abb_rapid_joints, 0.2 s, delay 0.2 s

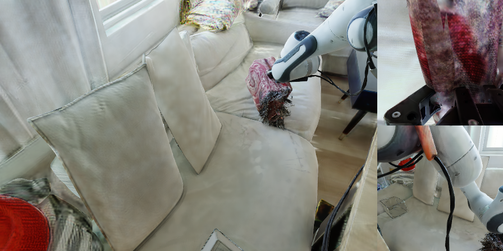R joints -37 90 -8 -56 3 172 13, 598 -538 157, 28 -35 -89, 78 63 0, 17. Camera 278 544 845, 48 -54 -69, -78 -62 -5
MoveAbsJ [-36.6,89.7,-7.7,-56.0,2.6,172.3,12.8], vmax, fine, tool0;
g_MoveTo 17.5;

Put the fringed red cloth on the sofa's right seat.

MoveAbsJ [-37.0,94.4,-8.7,-46.7,3.0,170.0,14.2], vmax, fine, tool0;
g_MoveTo 0.1;
